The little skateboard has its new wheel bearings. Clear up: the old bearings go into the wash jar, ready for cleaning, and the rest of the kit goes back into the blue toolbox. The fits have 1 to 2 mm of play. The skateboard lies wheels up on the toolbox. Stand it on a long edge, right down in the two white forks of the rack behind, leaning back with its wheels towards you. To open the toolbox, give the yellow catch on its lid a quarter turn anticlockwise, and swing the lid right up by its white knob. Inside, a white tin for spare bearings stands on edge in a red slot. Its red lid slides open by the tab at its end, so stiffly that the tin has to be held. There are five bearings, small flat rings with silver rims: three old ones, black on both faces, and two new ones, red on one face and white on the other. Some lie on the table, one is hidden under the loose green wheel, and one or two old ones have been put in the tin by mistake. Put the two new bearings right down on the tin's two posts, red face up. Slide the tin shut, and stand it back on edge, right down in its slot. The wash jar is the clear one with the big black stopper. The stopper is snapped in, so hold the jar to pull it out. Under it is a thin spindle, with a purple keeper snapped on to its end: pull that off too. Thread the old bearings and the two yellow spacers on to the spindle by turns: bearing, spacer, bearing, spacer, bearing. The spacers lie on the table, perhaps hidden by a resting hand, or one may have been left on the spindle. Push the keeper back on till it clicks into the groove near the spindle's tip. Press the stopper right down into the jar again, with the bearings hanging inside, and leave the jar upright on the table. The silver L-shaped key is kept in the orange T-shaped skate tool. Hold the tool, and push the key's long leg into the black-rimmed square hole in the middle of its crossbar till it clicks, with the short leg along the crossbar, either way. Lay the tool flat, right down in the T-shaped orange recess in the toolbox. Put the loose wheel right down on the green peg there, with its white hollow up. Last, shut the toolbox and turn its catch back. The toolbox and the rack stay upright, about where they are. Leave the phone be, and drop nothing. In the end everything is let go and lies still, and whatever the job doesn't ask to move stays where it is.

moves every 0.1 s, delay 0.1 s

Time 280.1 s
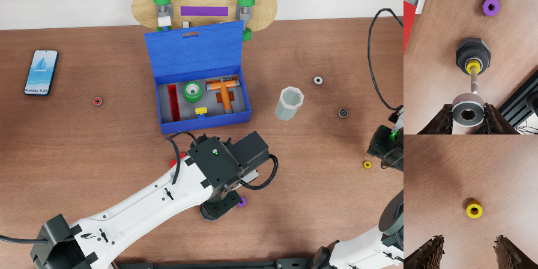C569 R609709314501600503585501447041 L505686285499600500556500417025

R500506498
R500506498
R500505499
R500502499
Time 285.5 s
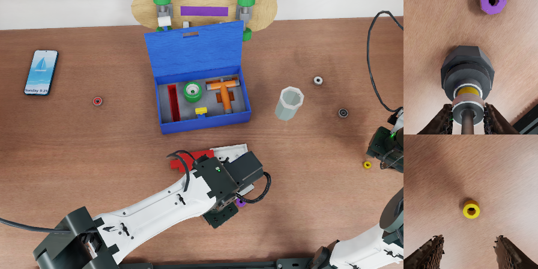C569 R610711313501600501584500446041 L505704282499600499557500418025

hold
hold
hold
L500500500500500500514
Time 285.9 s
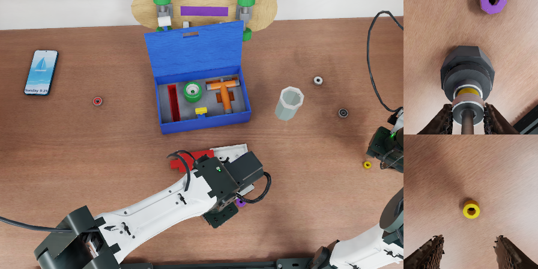C569 R610711313501600501584500446041 L505704282499600499556500417025

L499500500500500500513
L500500500500500500511
hold
hold
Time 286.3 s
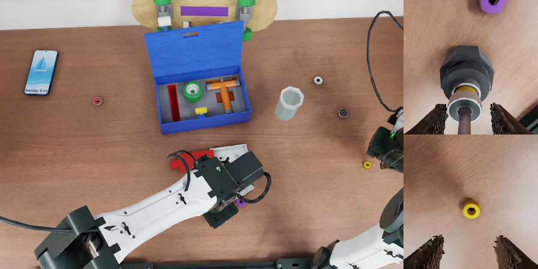C569 R610711313501600501584500446041 L505704282499600499556500417037

hold
R500507500 L505495504501499498500
R500515499 L510490508503500497500
R499520498 L509477507502500497500
R499521497 L508466506502499497500
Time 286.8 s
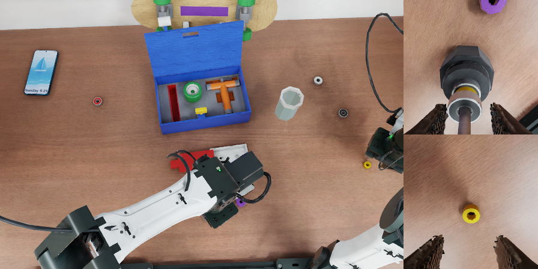C569 R610714313502600502584500446041 L505703283499600499556500417037

R499517497 L507467506502499497500
R499515498 L506469505503499496500
R500513499 L504470503502499497500
R500513499 L504470503502499496500
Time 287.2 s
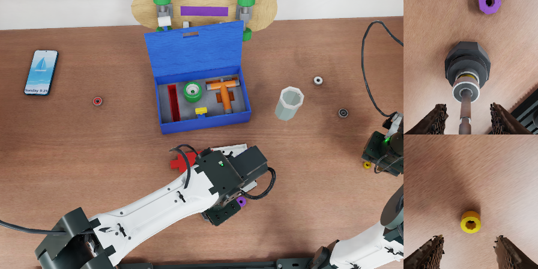C569 R610718313501600502584500446041 L505697282497600498556500417037

R500512499 L505471504503499496500
R500510499 L505473504503499495500
R500508499 L505477504503499495500
R500509499 L506480504503499495500
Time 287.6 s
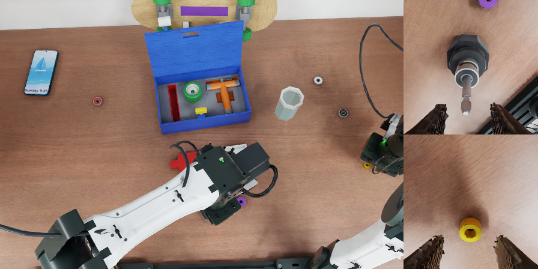C569 R610720313501600502584500447041 L505693282496600497556500417037

R500511500 L505482504503499495500
R500513499 L505483504504499495500
R500513499 L505484504503499495500
R500510499 L505484503503499495500
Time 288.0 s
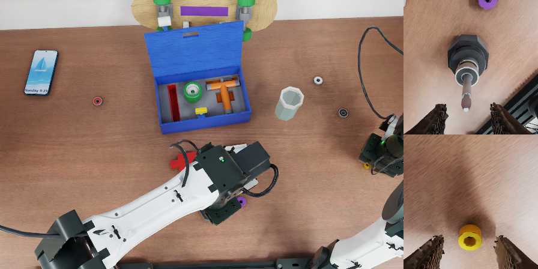C569 R610722313501600502585500447041 L505692283497600498556500417037

R500507499 L504487503503499496500
R500505499 L502492502
R500505499 L500497501
R500505499
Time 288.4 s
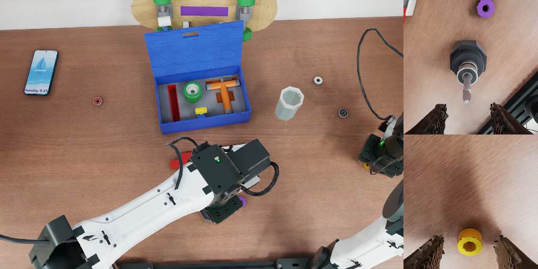C569 R610723313501600501585500447041 L506689283501600500556500417037

R500504499
R500502499
hold
hold
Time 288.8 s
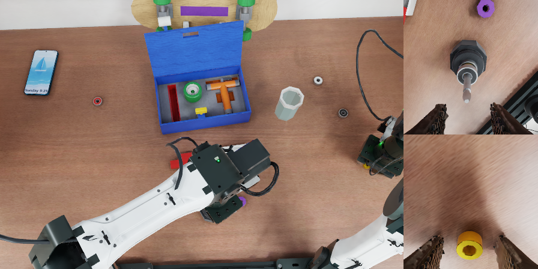C569 R610724313501600501585500447041 L506689283501600500556500417037

hold
R500500500500500500460
R500500500500500500460
R501500499500500500483
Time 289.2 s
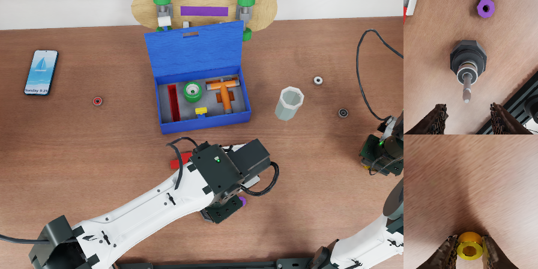C569 R610724313500600501585500447018 L506689283501600500557500418037

R501501499500500500483
R501501499500500500483
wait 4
R505496505501500499490 L489491503501496499500
R509491511503500497490 L478482505502492498500
R509491512503500497490 L480483505502493498500
R506481511503499497490 L474489507503491498500
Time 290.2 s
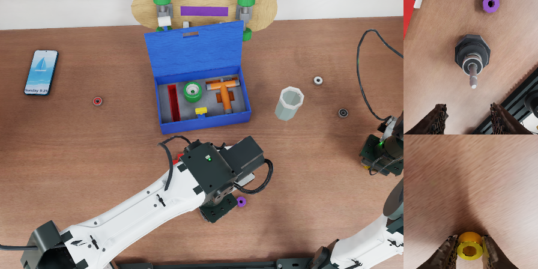C569 R610724314500600501584501446018 L501684284502600502561500421037

R502470509503497497490 L467496508503489499500
R499463508503496497490 L460499508503486500500
R489462507505491496490 L456502507503486500500
R480464507507487495490 L455505506502485501500
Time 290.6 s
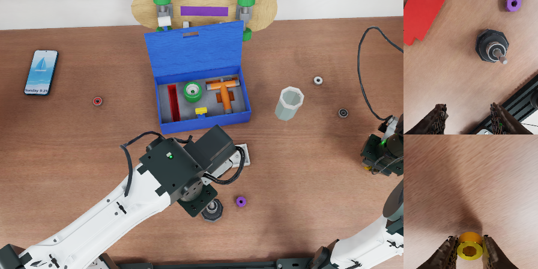C569 R609721312498600499585501447018 L492679287506600507570501428037

R472469504506484496490 L456507506501486501500
R465476496503482498490 L457508506501487501505
R462480492502482498490 L456509506501487500505
R463480493502482498490 L458509506501489500500
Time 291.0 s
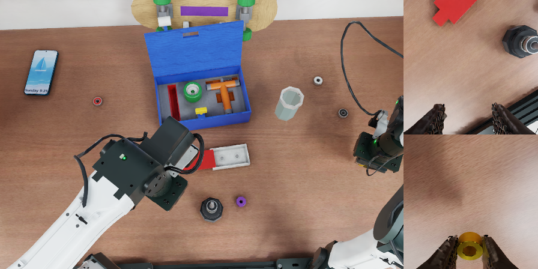C569 R600714312500600502592500461018 L478678290507599513582501443040

R463479493502482498490 L459510506502489500500
R463479493502482498490 L459512506501490500500
R464480492503483498490 L461513504500491499500
R464480492503483498490 L461515504500491499500
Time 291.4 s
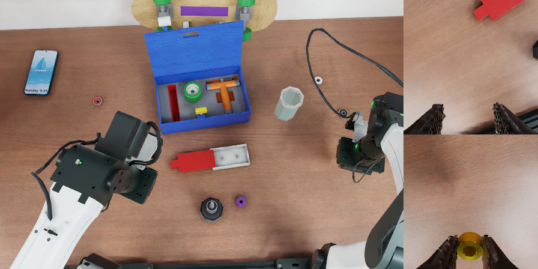C569 R586709308500600502598500481018 L462677294505598521592503462041

R463480491502483498490 L462518504500491498500
R464481491502483499490 L465519503500492497500
R463481491503483499490 L473519501499495497500
R462481490503483499490 L480518500498497497500
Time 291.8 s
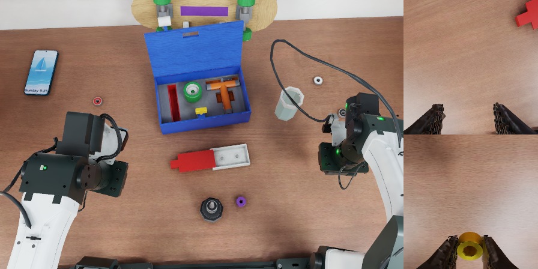C569 R574705305500600502600500499018 L448679297502596526597504477041

R464482490502484499490 L486517499498499497500
R464483490502485499490 L493515498497501497500
R462483490503485499490 L500513497497503497500
R464482492504486499490 L504512497497504497500
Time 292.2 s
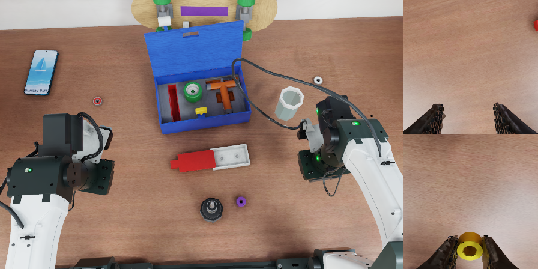C569 R561701301500600500598500520018 L443680298502596527598503481041

R464482492504486500490 L504513497497503497500
R462482493504486500490 L503512497497503497500
R464481495505487501490 L503513496497503498500
R463477497505488501490 L503510497497502498500
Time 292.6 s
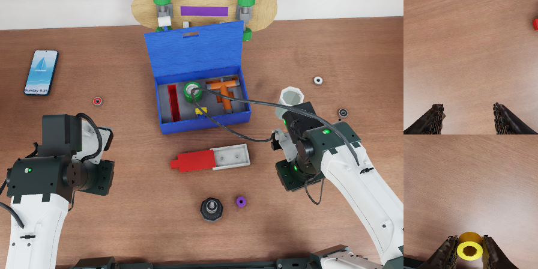C569 R550700296500600498592500538018 L443682298504596526598502479041

R461475496505487501490 L503506498
R462475497505487502490 L502503500
R462477496504487502490 L501503500
R460478494503486501490 L500502500
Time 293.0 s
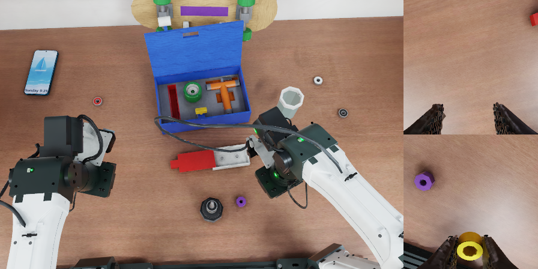C569 R538695293500600500585500553018 L444683297505597525598500478041

R461479494503487501490
R460479494503487502490
R460478493503486502490
R461478493503487502490
